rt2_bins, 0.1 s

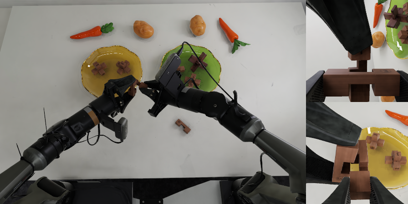R 280 15 252, 45 74 -50, 85 -52 0, 17. L 283 61 247, 67 -71 -22, -22 9 -97, 61. Camera 0 0 850, 37 -1 -93, -2 -100 0

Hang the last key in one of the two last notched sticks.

0 128 128 128 128 128 128 247 129 126 129 124 120 128 129
